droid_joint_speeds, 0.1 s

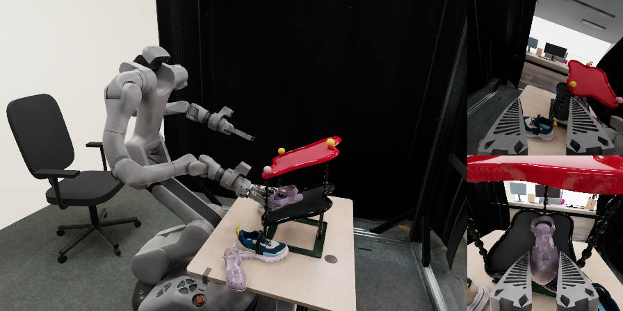R joints -69 -29 -51 -113 35 -20 -51, 549 -26 165, 91 9 -41, 14 -99 8, 71. L joints 140 -18 -10 -168 -17 31 -11, 359 269 346, 94 2 -35, 14 -94 31, 119. Camera 780 -1136 786, -32 88 -34, 94 34 0

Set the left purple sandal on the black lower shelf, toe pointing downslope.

[-0.09, 0.49, 0.28, 0.37, -0.39, 0.02, 0.03, 0.46, 0.00, 0.00, 0.00, 0.00, 0.00, 0.00, 0.00, 0.01]
